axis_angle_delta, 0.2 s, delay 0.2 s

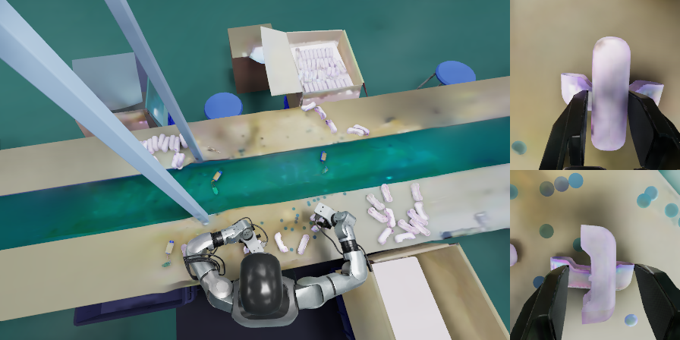R 279 -277 78, 24 32 -92, 80 -60 0, 47. L 177 37 45, -31 -19 -93, -51 86 0, 28. Camera 76 15 1117, 40 0 -92, -4 -100 -2

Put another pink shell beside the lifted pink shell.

right position: 0.0 0.0 0.0; rotation: 0.40 -0.38 0.83 0.1; gripper: 4.6
left position: -0.4 0.2 0.9; rotation: 0.41 0.67 -0.62 0.5; gripper: 1.7
